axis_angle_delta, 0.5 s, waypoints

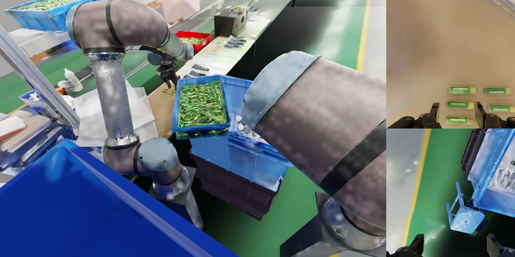R 373 -361 405, 45 2 -89, -1 100 2, 87. L 593 521 37, 0 0 -100, 25 97 0, 52. Camera -269 31 670, 62 30 -73, 29 -95 -14

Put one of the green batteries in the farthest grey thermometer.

right gripper: 8.8
left position: -1.9 1.4 -0.7; rotation: -0.14 -0.90 0.41 0.1; gripper: 5.3
